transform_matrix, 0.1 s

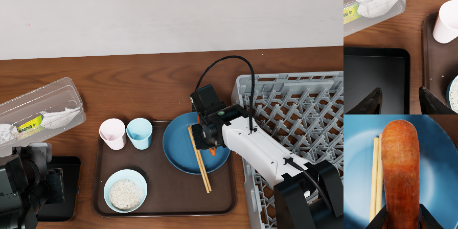R 372 -107 89, 32 4 -95, 17 -99 1, 24. L 250 281 184, 67 2 -75, 2 -100 0, 34. Camera 2 -7 879, 50 0 -87, -4 -100 -2
right matrix: 0.933 0.171 0.317 0.372 0.166 -0.985 0.043 -0.107 0.320 0.012 -0.947 0.089; gripper: 0.024
left matrix: 0.745 0.022 0.666 0.250 0.016 -1.000 0.015 0.281 0.667 -0.001 -0.745 0.184; gripper: 0.034

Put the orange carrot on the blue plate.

right matrix: 0.935 0.156 0.319 0.374 0.151 -0.988 0.043 -0.114 0.321 0.008 -0.947 0.089; gripper: 0.021
left matrix: 0.755 0.022 0.656 0.251 0.017 -1.000 0.014 0.282 0.656 0.001 -0.755 0.180
